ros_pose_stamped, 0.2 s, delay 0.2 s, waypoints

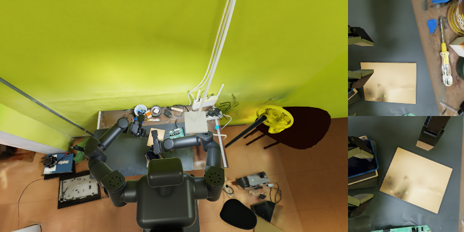R 295 85 54, 12 9 -99, 17 -98 -7, 71. L 402 187 68, -4 -17 -98, -21 -96 18, 49. Camera 13 -34 1352, 40 -2 -92, -5 -100 1
right_pose: {position: {x: 0.2946, y: 0.0846, z: 0.0539}, orientation: {x: -0.994, y: -0.081, z: -0.064, w: 0.042}}
right_gripper: {position: 0.0714}
left_pose: {position: {x: 0.4018, y: 0.1874, z: 0.0676}, orientation: {x: 0.990, y: -0.108, z: -0.011, w: 0.089}}
left_gripper: {position: 0.0489}

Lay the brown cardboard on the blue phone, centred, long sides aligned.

right_pose: {position: {x: 0.3231, y: 0.0742, z: 0.0578}, orientation: {x: -0.995, y: -0.054, z: -0.061, w: 0.049}}
right_gripper: {position: 0.0654}
left_pose: {position: {x: 0.4046, y: 0.1748, z: 0.0650}, orientation: {x: 0.990, y: -0.107, z: -0.011, w: 0.088}}
left_gripper: {position: 0.0487}
